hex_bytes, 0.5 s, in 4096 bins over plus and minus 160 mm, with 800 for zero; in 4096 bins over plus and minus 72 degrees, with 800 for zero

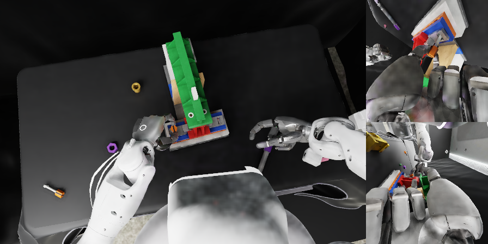R 217 882 150, -89 7 -45, 24 -77 -60, 36, tips -46 -73 197, -42 -118 197, -23 -78 94, -2 -80 88, 17 -86 79. L -27 974 208, 48 87 15, -28 -1 96, 17, tips -49 83 188, -49 111 190, -27 82 91, -7 83 86, 12 89 76. Camera 1101, 0 97 23, 100 0 0

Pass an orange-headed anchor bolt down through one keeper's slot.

800800800800800800967800800800800800800800800800800800800800800800831801847800800800E76800800800800800800800800800800800800800800800
